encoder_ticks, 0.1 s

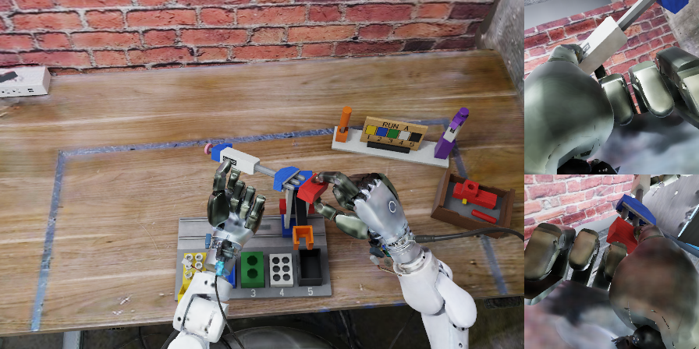R joints -68 -5 14 -106 -43 61 -10, 434 -90 367, 40 91 0, -45 20 -87, 17, tips 2 -147 243, 2 -173 245, 12 -136 156, 36 -137 149, 50 -146 133. L joints 73 10 23 -122 -86 -1 8, 523 46 334, 50 -17 85, 64 -59 -49, 22, tips -39 155 227, -39 189 225, -16 150 130, 6 152 125, 21 164 111. Camera 27 31 1134, 50 -4 -87, -8 -100 0
1270,1986,2206,843,1555,2741,1930,17,2,-147,243,2,-173,245,12,-136,156,36,-137,149,50,-146,133,2880,2157,2306,659,1070,2033,2141,22,-39,155,227,-39,189,225,-16,150,130,6,152,125,21,164,111

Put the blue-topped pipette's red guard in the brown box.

1255,1956,2206,835,1571,2734,1923,7,2,-147,243,2,-173,245,12,-136,156,36,-137,149,50,-146,133,2880,2157,2306,659,1070,2033,2141,8,-39,155,227,-39,188,225,-16,150,130,6,152,125,21,164,111
